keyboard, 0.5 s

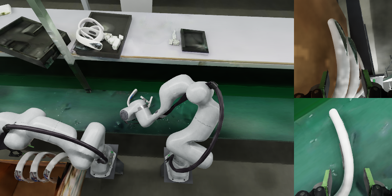R -6 1153 538, 38 78 50, 79 1 -62, 54. L -852 1183 209, 69 69 -23, 36 -5 93, 54. Camera 1211, 1 87 49, 100 -1 0

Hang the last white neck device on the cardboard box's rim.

R> d28 r45 s6 e3 x1 L> a26 r104 w9 i3 e8 j4
